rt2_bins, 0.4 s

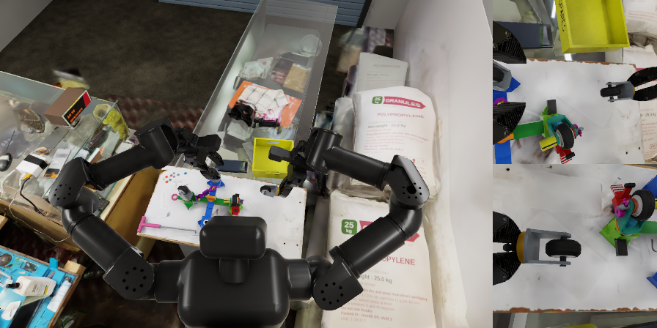R 366 -181 77, -18 32 -93, 96 -13 -23, 10. L 431 65 143, -1 -51 -86, -97 22 -12, 48. Camera -159 -7 1091, 55 -3 -84, -2 -100 3

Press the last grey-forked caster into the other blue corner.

0 134 155 139 153 138 140 255 126 129 130 97 137 133 136
